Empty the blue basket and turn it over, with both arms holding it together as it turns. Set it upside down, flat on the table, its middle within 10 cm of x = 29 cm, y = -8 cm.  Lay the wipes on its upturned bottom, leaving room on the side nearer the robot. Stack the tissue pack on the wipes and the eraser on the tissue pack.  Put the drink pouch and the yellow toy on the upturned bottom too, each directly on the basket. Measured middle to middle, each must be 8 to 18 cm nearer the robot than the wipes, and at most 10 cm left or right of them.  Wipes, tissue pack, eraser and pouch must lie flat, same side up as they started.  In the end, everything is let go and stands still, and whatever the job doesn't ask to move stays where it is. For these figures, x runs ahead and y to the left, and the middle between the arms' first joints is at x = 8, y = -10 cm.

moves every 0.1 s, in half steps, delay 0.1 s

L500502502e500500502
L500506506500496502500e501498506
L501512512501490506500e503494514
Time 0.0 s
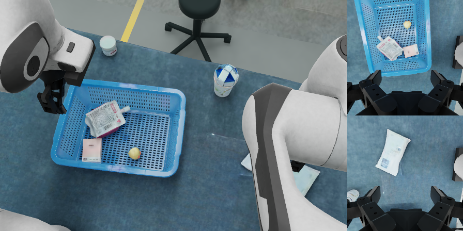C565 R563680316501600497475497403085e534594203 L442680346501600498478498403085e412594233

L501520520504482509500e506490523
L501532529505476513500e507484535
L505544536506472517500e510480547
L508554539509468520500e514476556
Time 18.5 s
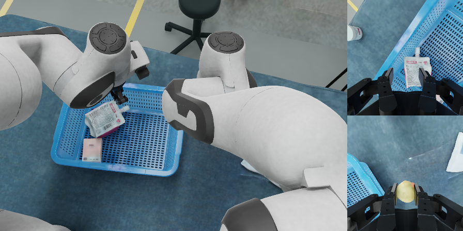C565 R526724349497600493584499446027e540590260 L461717368485596522546526415045e427587274

R571522511499494502490 L541534457517508502500
R580530515499494502490 L543552456515510502500
R563526511499494502490 L535544466510508499500
R555544513499494502490 L522562488505504497500
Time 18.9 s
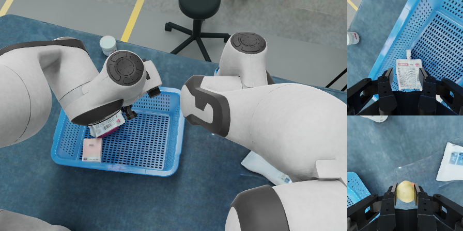C565 R537727350497600493584499446027e542591263 L466721362483594529541534415045e428587273

R545560515500494502490 L509574510505502495500
R539570515500494502490 L501586520502500493500
R532562513499494502490 L507580519498498492500
R523558511499494502490 L513574519496498491500
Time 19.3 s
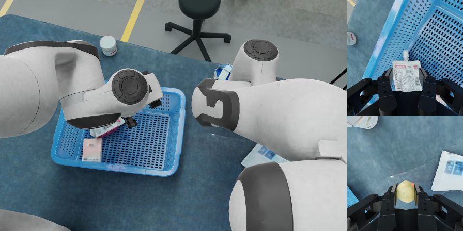C565 R542735351497600494585500447027e543593269 L463730363481593532540537416045e430588281

R513548511499494502490 L519564520498500490500
R507542513 L519556520499500490500
R505536513 L517550516499500490500
R505524513 L516538513498500490500
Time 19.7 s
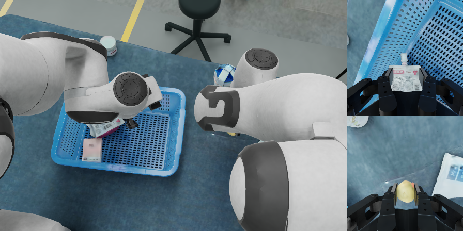C565 R544742351497600493585499447027e544595274 L464737365481593531540536416045e430590291

R505512513 L515534509498500490500
R505504511 L515530509500500492500
R505500511 L512530507500502492500
R507498511 L512532505500502492500
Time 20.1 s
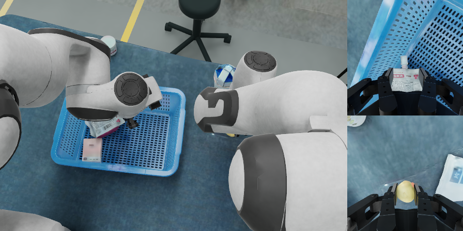C565 R544744351496600493585499447027e544597276 L463739367481593531540536416045e430592295

R506498509 L512534505498502492500
R506498509 L513532503498500490500
R506500509 L515528502498500490500
R506500509 L515522500498500490500
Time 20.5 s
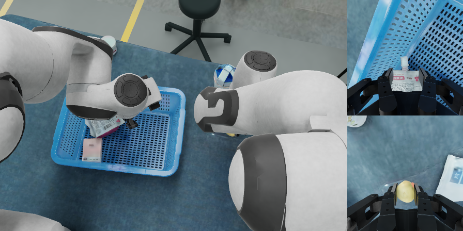C565 R544744351496600493585499447027e544597276 L463742367481593531540536416045e431593298

R506500509 L516518500498502492500
R506500509 L516514498500502492500
R506500509 L516514498500502492500
R506500507 L514514497500502492500
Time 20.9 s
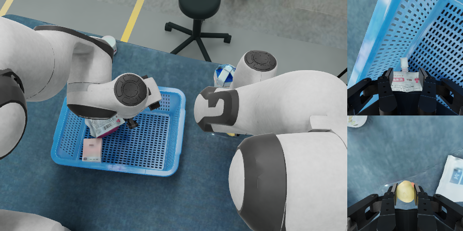C565 R544744352496600493585500448027e544597276 L463742368482593531540536416045e431593299

R503500503 L514514497498500492500
L514514497498500492500
R496500499 L516514496498500492500
R494500500 L516514496498500492500
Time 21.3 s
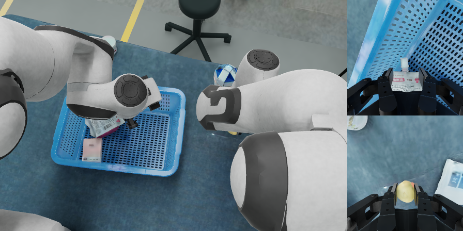C565 R545744352496600494586500449027e545597277 L463742368482593532540536416045e431594299

R494498500 L516514496498500492500
R494498500 L516514496498500492500
R493498498 L516514496498500492500
R493498498 L512512497498500492500
R493500498 L508510498
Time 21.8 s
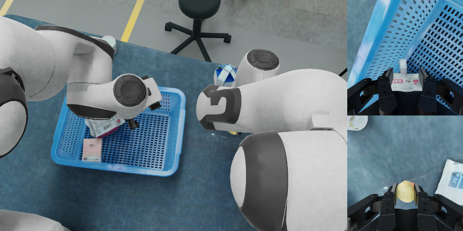C565 R545744353496600494586500449027e545597277 L464743367484594531541535416045e431594300

R493500498 L504506501
R493500498 L504502501
R493498498 L504498501
R493498498
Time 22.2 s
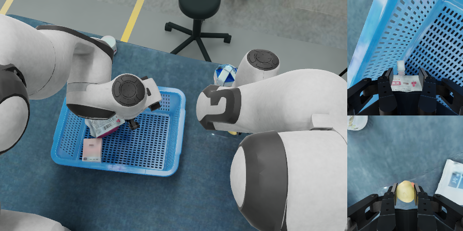C565 R545744353496600494586500449027e545597277 L465744367485594530542534416045e431594301

R495498497
R495498497
R495498497
R495498497
R495498497
R495498497
R498498499
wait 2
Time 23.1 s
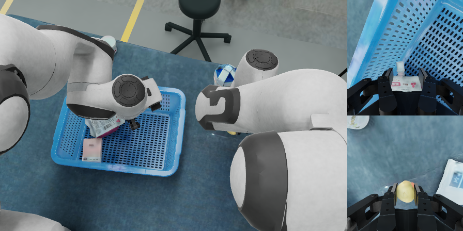C565 R544744353496600494586500449027e545597277 L465744367485594530542534416045e431594301

hold
hold
hold
R498516499 L499504502
R498532500 L497508503
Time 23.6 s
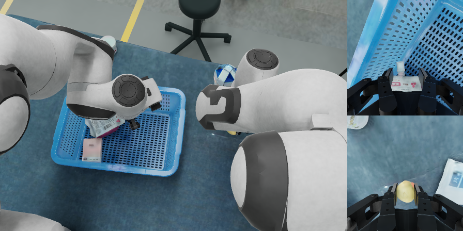C565 R544744352496600493586500449027e545597278 L465744367485594531542534416045e431594301

R498544500 L497512503
R499540504 L499512502
R500538508 L501518504
R500534508 L501522504
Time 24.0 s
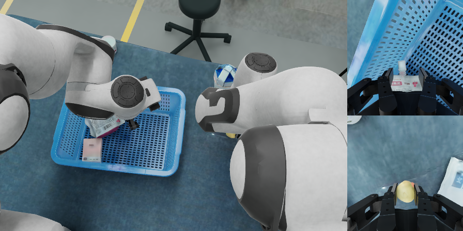C565 R544749351496600491586499449027e545599280 L464744368485594532542535416045e431595301

R501530510 L501524504
R500522508 L503524503
R500520508 L503524503
R500518508 L503526503
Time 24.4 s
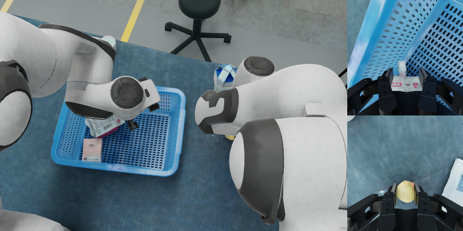C565 R544752351496599491586499449027e545601283 L464746368485594532542535416045e431596303

R500514508504500499517 L503528503
R500510508504500499517 L503528503
R500508508506500499517 L505524503
R500506508506500499511 L502520501
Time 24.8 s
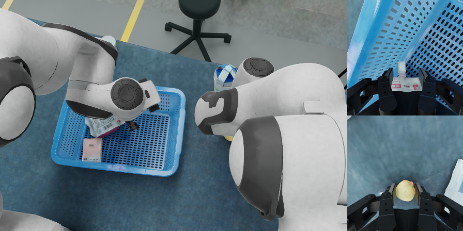C565 R544753351496599491586499449042e545601284 L464748369485594532542535416045e431597305

R500506508 L502516501
R500506506 L500514500
R500506506 L500512502
R500506506 L500512502
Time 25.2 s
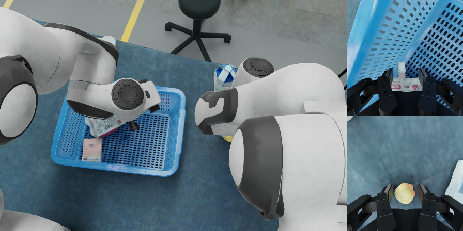C565 R544753352496600491586499449044e545602284 L464749368485594532542535416045e431597306

R500506506 L500512502
R499504502 L500512502
R500504500 L500512502
L500512502
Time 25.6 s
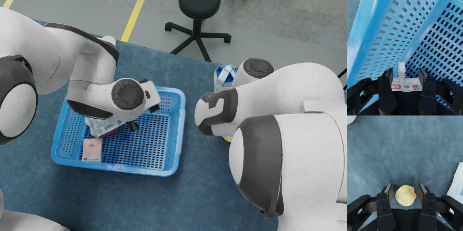C565 R544754353496600493586500449044e545602284 L464749368485594532542535416045e431597306

L500512502
L500510502
L500508502
L500508502
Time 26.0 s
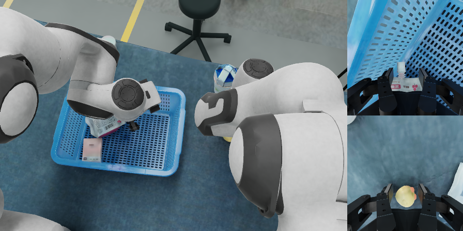C565 R544754353496600493586500449044e545602285 L464749368485594531542535416045e431597306

L500508502
R499498496 L500508502
R499498496 L500508502
R501498496 L500508502
R501498496 L500508502
R503498495 L500506502
R503498497 L500506502
R503498497 L500506502
R501498498 L500506502
R501498498 L500506502
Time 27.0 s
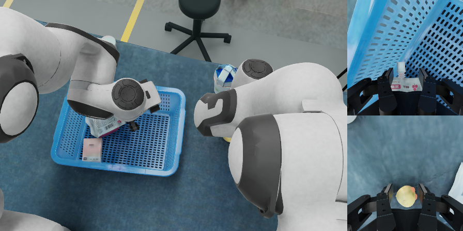C565 R544754353496600493586500449044e545602285 L464749368485594531542534416045e431597306

R501498498 L500506502
R503498497 L500506502
R503498497 L500506502
R501476498501500506500 L506478490
R500456498501498514500 L512450481
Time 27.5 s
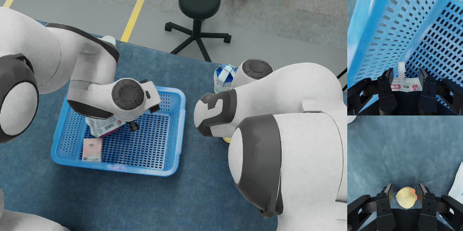C565 R544754353496600493586500449044e546602284 L464749368485594531542534416045e431597306

R493434496504494524500 L521442470498502500469
R489418490505492530500 L525440461500504502469
R483410484506490532500 L517464463501506504460
R478408477506490533500 L507492469501504506467
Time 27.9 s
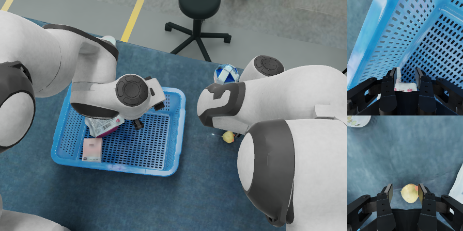C565 R542747354484599496586512451044e548599280 L469744367487594530543533416024e432596303

R473420476507490535500 L491518482500502506476
R473434476509488537500 L484536494500500506484
R473448476511488536500 L480546503500500506493
R474456478511488536500 L483552513
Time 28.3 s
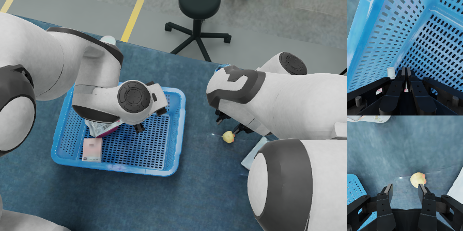C565 R539738352468595500585528456044e549595272 L468748365487594531541533415001e433596304

R470458479512490538500 L491538513
R466456482512490538500 L499524511
R465454484514490538500 L502508508
R463454485514490538500 L501498506
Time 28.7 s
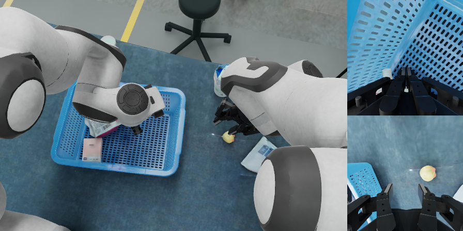C565 R535734350453588503580545461044e550594270 L467753366486595529541532415001e433599309

R461454485516490539500 L499494504
R459454486516490539500 L499492502
R459454486516490539500 L488494495
R462454487516490539500 L478494487
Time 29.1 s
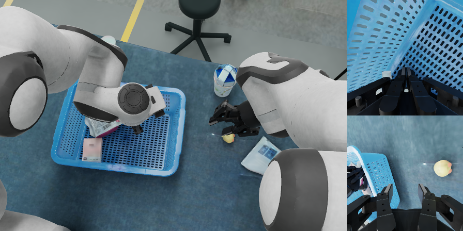C565 R531731348438578506573560467044e552593268 L467753366486595529541533415001e433600310

R462456489518490539500 L476494477
R463458491518490539500 L475492467
R465464492518490539500 L475492457
R467470494519492541500 L473492449
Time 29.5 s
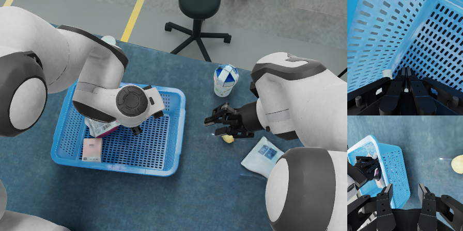C565 R526726346426566507563573474044e553594268 L466753365486594531541534415001e433599309

R468476498519492541500 L476492453
R471480499519494543500 L480492460
R472484503519494543500 L493474473
R473486507519494543500 L504456484
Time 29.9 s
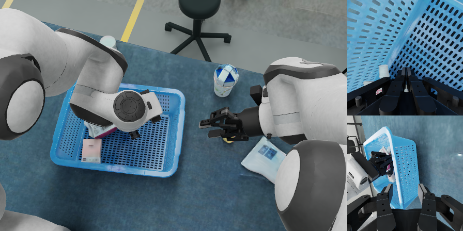C565 R522725343415553507551584481044e557595271 L465753362486594531541534415001e433598307

R478490512519496541500 L505438488500500502514
R484494518517498535500 L502426493500506502507
R489496521516500531500 L496424491500508502505
R494494524515502527500 L491432488500508502500
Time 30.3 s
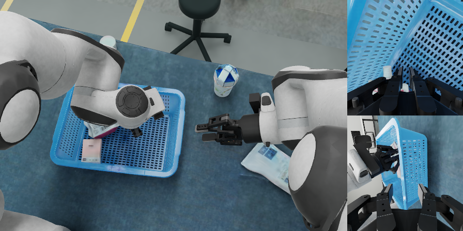C565 R519726342409540507539591487044e562599275 L467748363486594530542533415008e433596303

R496490524514502521500 L488446485500508502500
R498492523514502523500 L485456483498514500525
R498494523515502525500 L485464483494520501525
R498496523515502527500 L483468484494522500522
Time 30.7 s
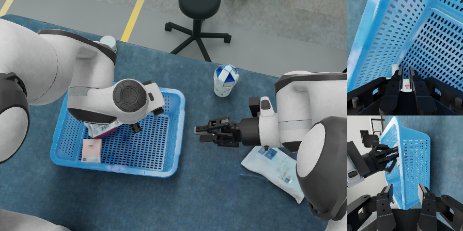C565 R518728342406534508533594490044e566602279 L468742364488595530538533413019e431593297

R500500523515504527500 L484472485494522500525
R502502524515504525500 L484474485496520501517
R502502524514504523500 L484476485496516501509
R504494526513504519500 L488480485496512501500
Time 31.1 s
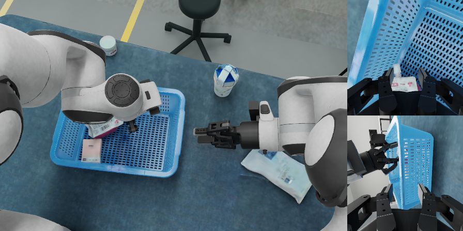C565 R517730341404527509526596493044e569606282 L467740364491595529530530410045e430592296

R504488526512504515500 L488482485498508500500
R504482526509504512500 L488484485
R504480526509504510500 L490486484
R504478524509504510500 L490486484
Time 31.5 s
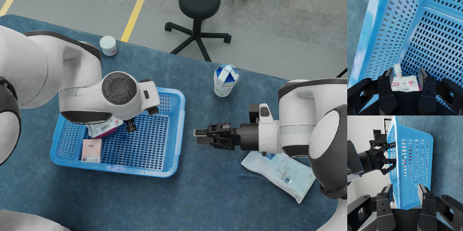C565 R517732342403524509524597494044e571608284 L467740364492596528529529409045e430592295

R504478524509504510500 L490486486
R503478522509504510500 L488486486
R503480522509504510500 L488486486
R503480522509504510500 L488486486
R503480522509504510500 L488486486
R503480522507504511500 L488486486
R503480522507504511500 L490486486
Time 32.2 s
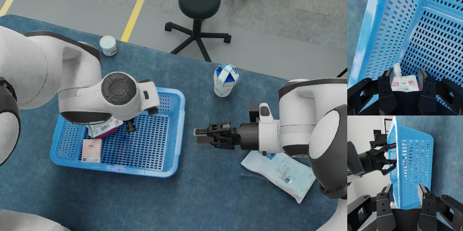C565 R517731342403524510523597495044e571608284 L466740363492596528528529408045e430591294

R504484517506504509500 L493488489
R506488515506502507500 L497492495
R505488513506502507500 L499496496
R505488513506502507500
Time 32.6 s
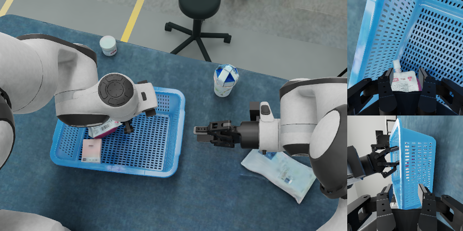C565 R517730343403523510522597496044e572608284 L465738362492595529527530408045e429591292

R503488512506502507500
R503490512504502507500
R503490512504502507500
R505490511504502507500
R505488511503502505500
